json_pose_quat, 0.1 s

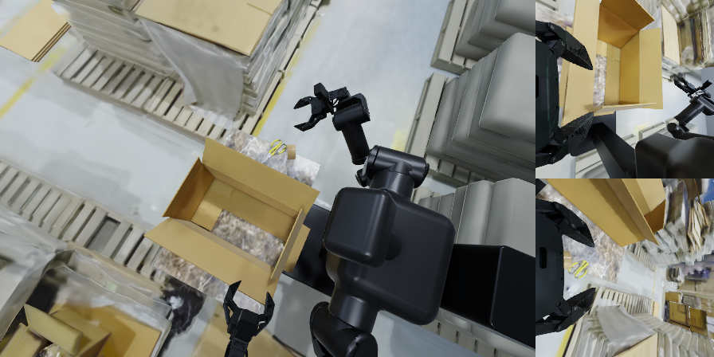R 371 -440 325, 73 33 -60, 39 -92 -3, 95. L 225 251 411, 9 -66 -75, -100 -5 -7, 95. Camera 248 92 1204, 11 -24 -96, -91 -41 0
{"right": {"position": [0.371, -0.440, 0.325], "rotation": [0.101, -0.877, -0.169, -0.437], "gripper": 0.095}, "left": {"position": [0.225, 0.251, 0.411], "rotation": [0.219, 0.670, -0.653, 0.277], "gripper": 0.095}}

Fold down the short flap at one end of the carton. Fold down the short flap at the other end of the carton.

{"left": {"position": [0.166, 0.203, 0.418], "rotation": [0.295, 0.585, -0.721, 0.224]}}
